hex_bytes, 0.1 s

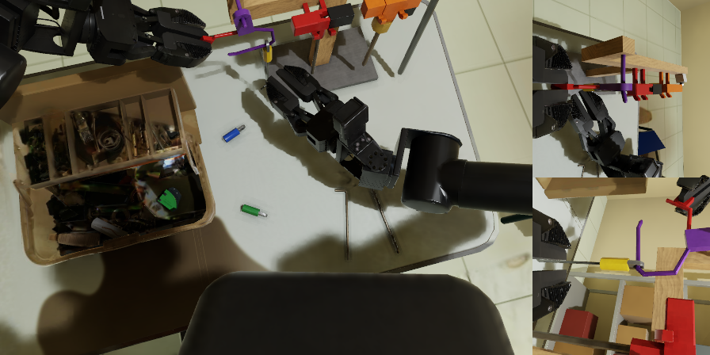R 23 691 355, -65 14 75, 75 -6 66, 11. L -100 548 345, 78 58 22, 25 3 -97, 7. Camera 780, 0 97 23, 100 0 0

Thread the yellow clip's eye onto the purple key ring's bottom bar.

800800800800800800DB4800800800800800800FFF
